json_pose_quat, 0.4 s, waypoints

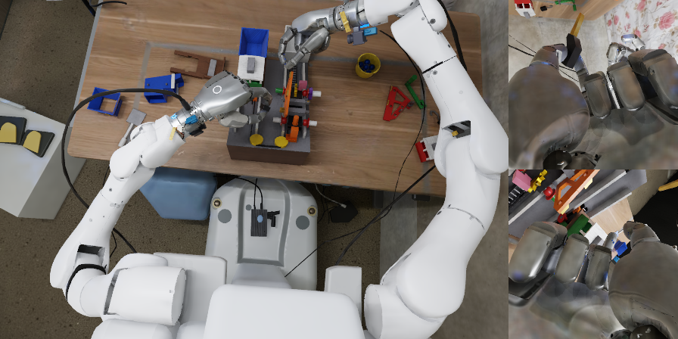R 530 -1 319, -69 36 -62, -72 -38 58, 14, tips -57 -149 233, -55 -170 234, -29 -143 139, -8 -144 134, 11 -149 126. L 401 37 336, 20 -65 -73, 84 -27 47, 9, tips -59 157 217, -59 175 218, -33 153 124, -12 156 120, 8 161 112. Camera 107 43 1037, 20 2 -98, 8 -100 0
{"right": {"position": [0.530, -0.001, 0.319], "rotation": [0.077, 0.713, -0.551, -0.426], "gripper": 0.014, "thumb": [-0.057, -0.149, 0.233], "index": [-0.055, -0.170, 0.234], "middle": [-0.029, -0.143, 0.139], "ring": [-0.008, -0.144, 0.134], "little": [0.011, -0.149, 0.126]}, "left": {"position": [0.401, 0.037, 0.336], "rotation": [0.353, 0.792, 0.489, -0.091], "gripper": 0.009, "thumb": [-0.059, 0.157, 0.217], "index": [-0.059, 0.175, 0.218], "middle": [-0.033, 0.153, 0.124], "ring": [-0.012, 0.156, 0.120], "little": [0.008, 0.161, 0.112]}}

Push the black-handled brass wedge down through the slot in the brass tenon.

{"right": {"position": [0.546, 0.006, 0.314], "rotation": [0.097, 0.801, -0.545, -0.227], "gripper": 0.016}, "left": {"position": [0.417, 0.030, 0.310], "rotation": [0.310, 0.695, 0.599, -0.251], "gripper": 0.000}}
